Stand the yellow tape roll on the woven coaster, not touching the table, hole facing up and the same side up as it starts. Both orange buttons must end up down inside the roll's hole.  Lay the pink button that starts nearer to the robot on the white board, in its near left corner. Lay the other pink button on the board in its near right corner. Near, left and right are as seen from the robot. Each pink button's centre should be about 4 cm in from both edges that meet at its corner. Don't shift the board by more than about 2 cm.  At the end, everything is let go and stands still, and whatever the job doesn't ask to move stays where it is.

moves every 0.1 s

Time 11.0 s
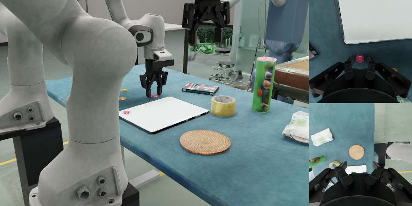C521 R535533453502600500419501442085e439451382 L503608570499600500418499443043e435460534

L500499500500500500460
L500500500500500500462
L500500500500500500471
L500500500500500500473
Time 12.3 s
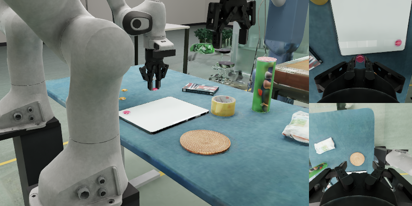C521 R549532436502600500419501442085e441450384 L502594549499600500418499443027e425450521

R526498470 L498499439
R527498470 L498501439
R525499473 L499502439
R523499475 L498502439
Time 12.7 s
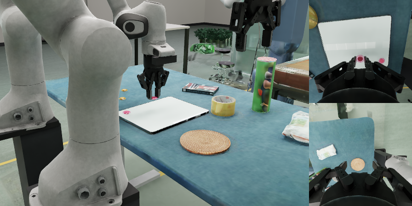C521 R559531424502600500419501442085e446448386 L502595523499600500418499443027e424448513

R518498480 L499502442
R516498483 L499503446
R511499489 L499505454
R508500492 L499508458
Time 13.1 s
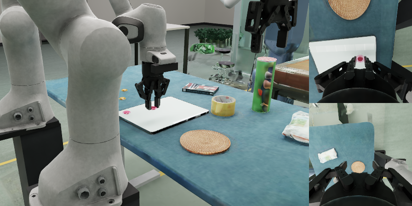C521 R565531418502600500419501442085e449447387 L501596500499600500418499443027e425448508

R504500496 L500512465
R502500499 L500514471
L501515482
L501516489
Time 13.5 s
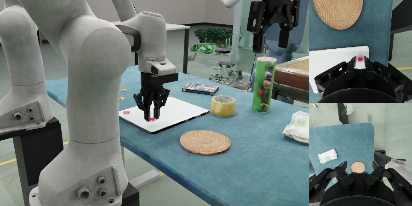C521 R565530417502600500419501442085e449446387 L500602489499600500418499443027e430451506

L502513496
L502510499
L502504500500500499523
L501501500500500499523
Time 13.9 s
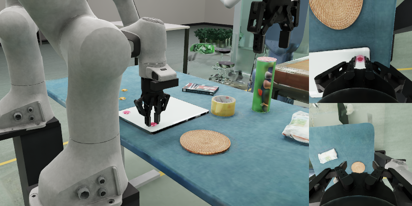C521 R565531417502600500419501442085e450446387 L501605489500600500418499443031e434453507

L500500499500500500523
L500500500500500500516
L500500500500500500507
hold
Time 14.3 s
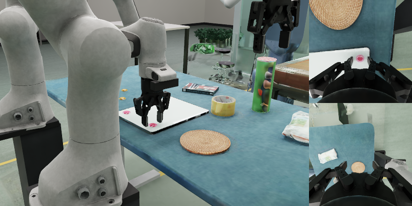C521 R565531417502600500419501442085e450446387 L500605489500600500418499443050e433452506

hold
L500492500
L500485500
L495478508
L491476516
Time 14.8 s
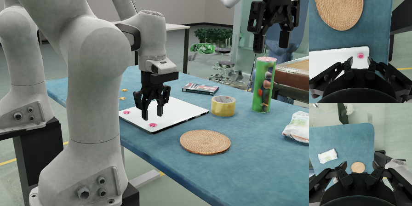C521 R565531417502600500419501442085e450446387 L500599491500600500418500443050e427449506

L484481532
L480486541
L475493550
L475495553
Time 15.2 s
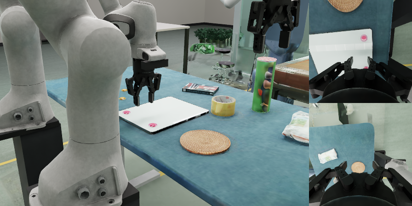C521 R565531417502600500419501442085e450446387 L492593509499600500418499442050e416445506

L475497554
L475499554
L475500554
L476500555
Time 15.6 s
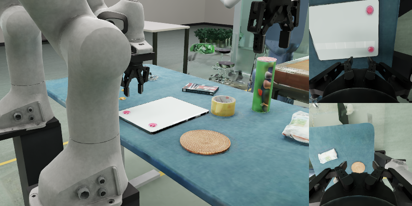C521 R565531417502600500419501442085e450446387 L481593532500600500418499442050e410444509

L476501554
L476502553
L479504546
L482505541
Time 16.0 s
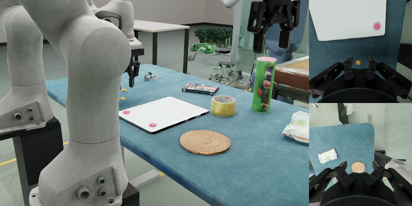C521 R565531417502600500419501442085e450446387 L472594554500600500418500442050e409444514

L487507531
L489508526
L494509514
L498510507
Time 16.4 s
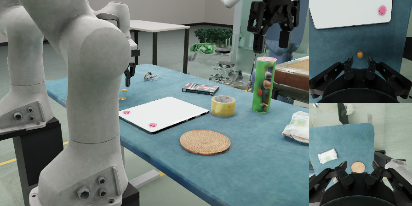C521 R565531417502600500419501442085e450446387 L468597563500600500418499442050e412445518

L500506501
L501502501
hold
hold
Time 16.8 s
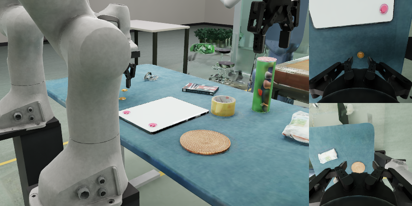C521 R565531417502600500419501442085e450446387 L468598563500600500418500442050e413446520

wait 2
L499505499
L500509499
L500516500
L501518500
